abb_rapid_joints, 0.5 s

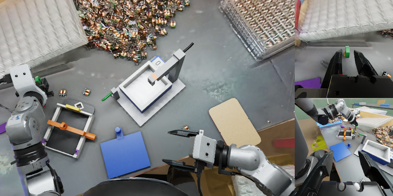R joints 3 -72 23 -38 42 -2 33, 157 -49 143, 17 92 -34, 98 -19 0, 60. L joints -24 32 23 0 -25 63 8, 349 327 53, 72 25 -64, 32 -95 -1, 28. Camera 107 3 718, 28 0 -96, 2 -100 0
T_ROB_R: MoveAbsJ [3.3,-71.5,23.5,-37.5,41.5,-2.0,33.3], vmax, fine, tool0;
T_ROB_R: g_MoveTo 59.8;
T_ROB_L: MoveAbsJ [-24.4,32.0,23.1,0.0,-25.2,63.4,7.6], vmax, fine, tool0;
T_ROB_L: g_MoveTo 27.9;

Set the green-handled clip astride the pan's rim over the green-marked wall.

T_ROB_R: g_MoveTo 59.7;
T_ROB_L: MoveAbsJ [-25.0,32.1,22.2,3.5,-24.2,60.7,6.8], vmax, fine, tool0;
T_ROB_L: g_MoveTo 27.5;
